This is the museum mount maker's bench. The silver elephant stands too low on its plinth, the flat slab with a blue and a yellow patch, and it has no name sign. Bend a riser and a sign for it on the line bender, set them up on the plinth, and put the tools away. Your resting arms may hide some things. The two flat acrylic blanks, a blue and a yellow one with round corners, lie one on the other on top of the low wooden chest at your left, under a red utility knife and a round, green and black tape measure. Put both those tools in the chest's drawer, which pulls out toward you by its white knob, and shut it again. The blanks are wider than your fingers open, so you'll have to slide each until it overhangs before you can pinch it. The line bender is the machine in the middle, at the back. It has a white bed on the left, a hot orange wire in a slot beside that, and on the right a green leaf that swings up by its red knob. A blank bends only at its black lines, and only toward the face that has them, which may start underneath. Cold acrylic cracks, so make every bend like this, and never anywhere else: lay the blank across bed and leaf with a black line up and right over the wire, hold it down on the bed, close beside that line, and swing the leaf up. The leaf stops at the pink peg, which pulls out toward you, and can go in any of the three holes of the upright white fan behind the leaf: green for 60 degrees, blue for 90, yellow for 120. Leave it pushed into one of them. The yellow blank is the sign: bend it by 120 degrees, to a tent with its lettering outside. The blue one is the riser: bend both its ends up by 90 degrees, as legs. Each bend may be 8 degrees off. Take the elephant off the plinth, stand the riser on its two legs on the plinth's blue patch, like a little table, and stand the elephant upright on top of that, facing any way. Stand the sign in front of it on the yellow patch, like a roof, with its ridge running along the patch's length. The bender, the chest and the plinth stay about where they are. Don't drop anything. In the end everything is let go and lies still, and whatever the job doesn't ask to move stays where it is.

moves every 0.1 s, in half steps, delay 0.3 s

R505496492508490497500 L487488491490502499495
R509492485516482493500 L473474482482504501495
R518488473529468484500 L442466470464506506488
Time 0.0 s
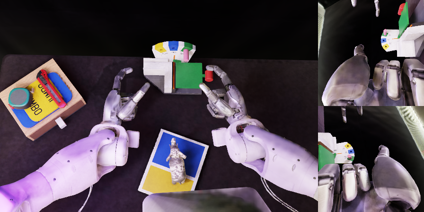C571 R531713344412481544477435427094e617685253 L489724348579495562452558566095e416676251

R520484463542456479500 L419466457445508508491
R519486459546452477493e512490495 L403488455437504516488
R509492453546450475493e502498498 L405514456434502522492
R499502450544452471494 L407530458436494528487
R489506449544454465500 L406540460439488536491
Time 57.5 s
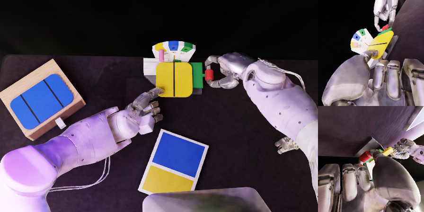C571 R541747361452588499498498400030e595674274 L505747350581503559499600495005e435665271

hold
R502490500500498500490
R502480500
R500468500
R498458500
R494454500
R490454499
R486456499
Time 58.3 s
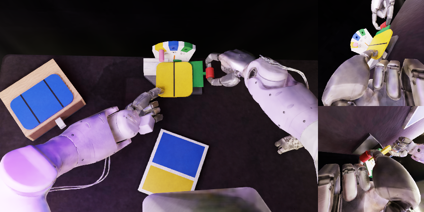C571 R541743361452588499498498400030e597672274 L505747350581504559499600495005e435665271

R482458501
R476460500
R472460500
R468462500
R466464500
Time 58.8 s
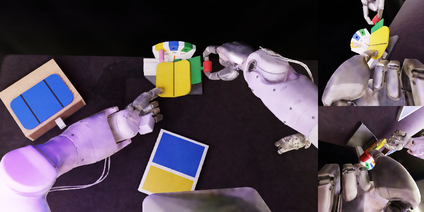C571 R537731361453588499498498400030e601665274 L505747350581504559499600495005e435665271

R462468499
R460472501
R458476501
R456478499
R454484499
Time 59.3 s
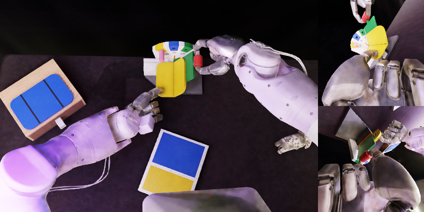C571 R529723361453588499498498400030e600662275 L505747350581504559499600495005e435665271

R452486501
R450492501
R450496499
R450500499
R452504501
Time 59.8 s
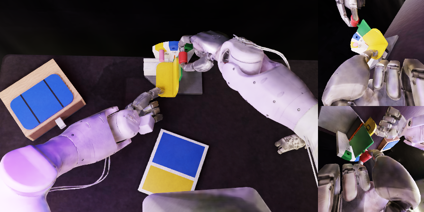C571 R518718362452588499498498400030e595660278 L505747350581504559499600495005e435665271

R452508499
R456512499
R466512500
R476510498
R490504499
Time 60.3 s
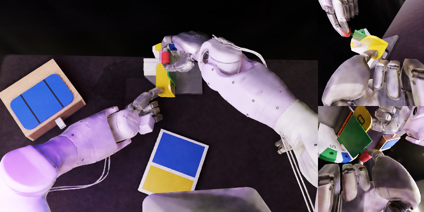C571 R504719362453588499498498400030e585662280 L505747350581504559499600495005e435665271

hold
hold
hold
hold
hold
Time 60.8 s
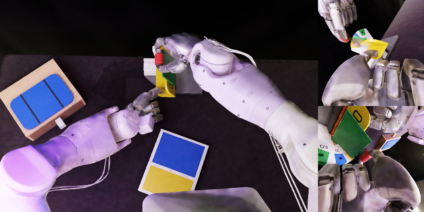C571 R500720362452588499498498400030e582663280 L505747350581504559499600495005e435665271

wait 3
R508496501
R516492499
R530488500
R540486501
R544490499
R546492499
R548498499
R548502499
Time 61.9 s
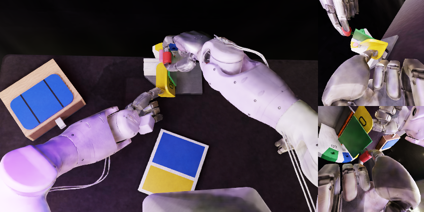C571 R506718362452588499498498400030e586661280 L505747350581504559499600495005e435665271

R548506499
R546510499
R544514499
R544516501
R542522501
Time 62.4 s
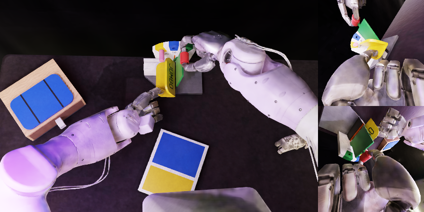C571 R520718362452588499498498400030e596660277 L505747350581504559499600495005e435665271

R540526499
R538530499
R536532500
R532536500
R530538500
